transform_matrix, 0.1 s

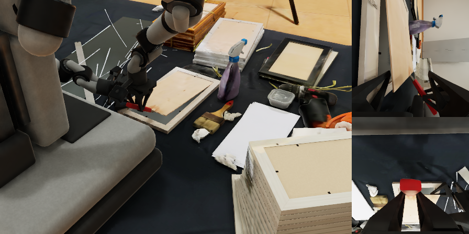R 311 -75 109, -2 0 -100, 4 100 0, 24. L 404 8 72, 46 -85 -23, 0 -26 96, 88. Camera -512 -727 830, 68 43 -59, 53 -85 0
right matrix: -0.999 0.042 -0.019 0.311 0.042 0.999 -0.001 -0.075 0.019 -0.002 -1.000 0.109; gripper: 0.024
left matrix: 0.886 -0.002 0.463 0.404 0.447 -0.264 -0.855 0.008 0.124 0.964 -0.233 0.072; gripper: 0.088

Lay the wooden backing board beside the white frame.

right matrix: -0.999 0.044 -0.018 0.311 0.044 0.999 -0.006 -0.077 0.018 -0.007 -1.000 0.109; gripper: 0.000
left matrix: 0.885 -0.010 0.466 0.408 0.448 -0.257 -0.856 0.009 0.129 0.966 -0.223 0.075; gripper: 0.089
